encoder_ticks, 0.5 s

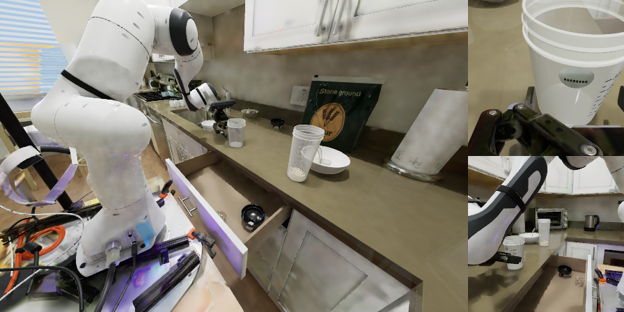R joints 29 39 9 -96 -47 81 -28, 503 144 551, -8 -90 -43, -100 9 -1, 87. Camera 35 -418 855, 55 66 -51, 77 -64 0
2383,2488,2152,956,1516,2971,1734,87

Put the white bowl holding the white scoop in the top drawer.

2429,2469,2156,1056,1540,2897,1759,65
